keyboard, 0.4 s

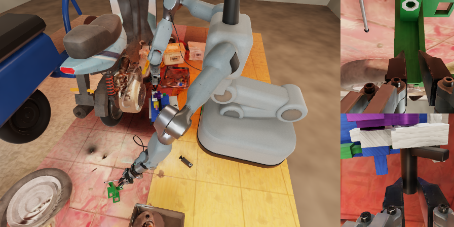R -125 950 1083, -6 100 5, -99 -6 -8, 14. L -299 1028 331, -68 70 -21, 31 1 -95, 14. Camera 1126, 0 76 65, 100 0 0

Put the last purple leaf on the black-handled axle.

R> d2 z17 L> z37
